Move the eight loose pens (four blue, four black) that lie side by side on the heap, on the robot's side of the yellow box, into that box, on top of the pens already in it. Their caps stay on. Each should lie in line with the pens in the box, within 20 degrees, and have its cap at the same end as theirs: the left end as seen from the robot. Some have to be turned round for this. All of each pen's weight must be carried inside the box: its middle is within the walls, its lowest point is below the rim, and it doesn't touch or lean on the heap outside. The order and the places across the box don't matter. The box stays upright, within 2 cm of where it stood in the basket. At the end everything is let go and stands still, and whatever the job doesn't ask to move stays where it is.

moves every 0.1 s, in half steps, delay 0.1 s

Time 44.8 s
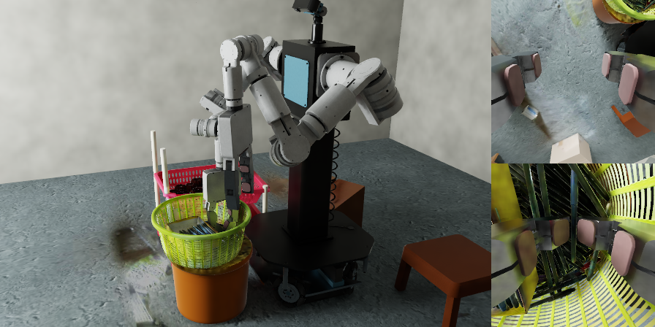C520 R477733691500600500589500546014e480625774 L497646586506600501539497592102e535603576

R500496500
Re491492501
R500498500e491492501
R497496501
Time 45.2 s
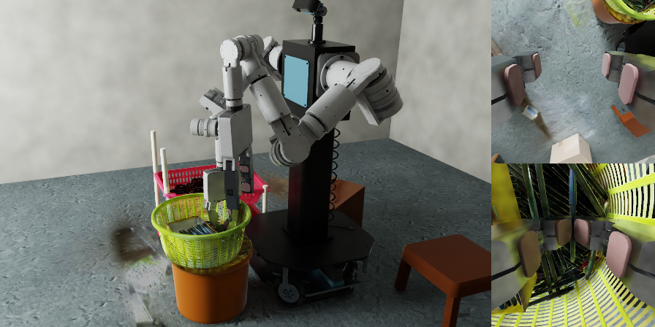C520 R478732691500600500588500547014e479624774 L497646586506600501539497592102e535603576

hold
R500490500
R500484500
R497458497500498500500
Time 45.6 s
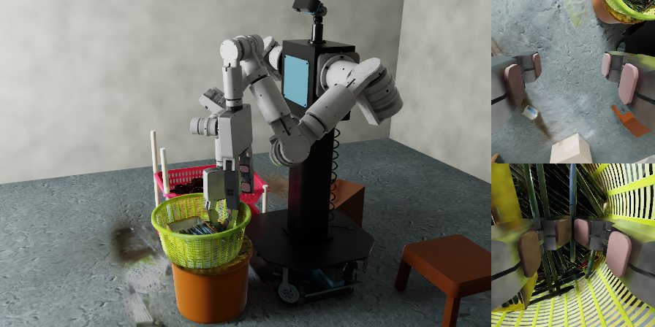C520 R478731691500600500588500547014e478623773 L497646586506600501539497592102e535603576

R495436496500494500500
R487430489499494502500
R482432485499494502500
R476426478500494500500
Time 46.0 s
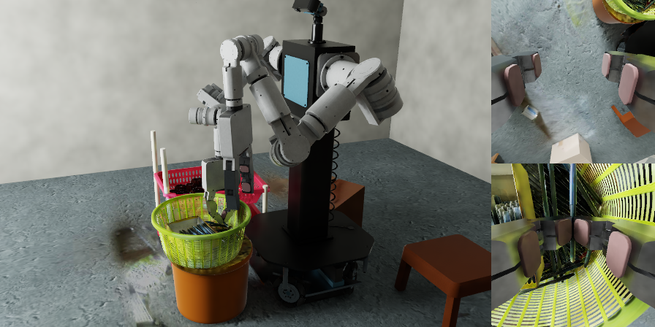C520 R476719691500600501587500549014e475619772 L497646586506600501539497592102e535603576

R472420472500494500500
R482450480498452499500
R494484493498408499500e473464503
R497500503499400502500e476468506
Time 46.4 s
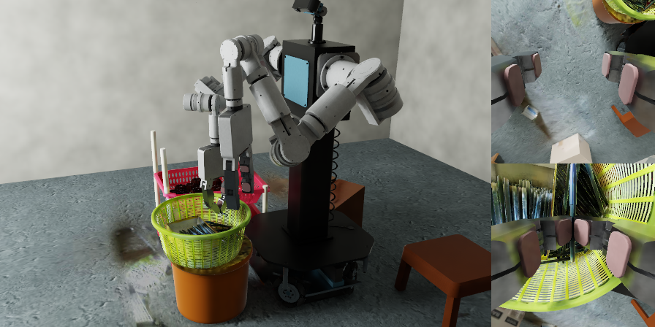C520 R473706686501600499569500572014e472610768 L497646586506600501539497592102e535603576

R493500502499400502500
R496500500502400501500
R496498500499400502500
R498498499499400502500
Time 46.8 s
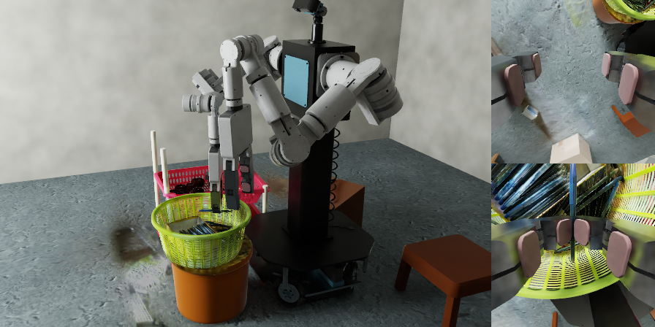C520 R472707687500600500498500600014e468605769 L497646586506600501539497592102e535603576

R497500501500400500500
R497500501500400500500
R497500501500400500500
R497500501500400500500
